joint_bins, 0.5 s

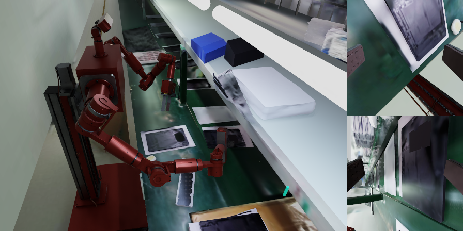R joints 142 -76 -111 -38 90 61 0, 606 -159 77, 45 80 -40, -3 -43 -90, 94. L joints -122 -91 132 -113 -57 112 -50, 308 109 125, -22 -49 -85, -35 -77 53, 94. Camera 184 -1124 925, 12 82 -56, 99 -14 0

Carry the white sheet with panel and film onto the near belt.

129 133 128 112 124 132 145 255 128 128 128 128 128 128 128 254
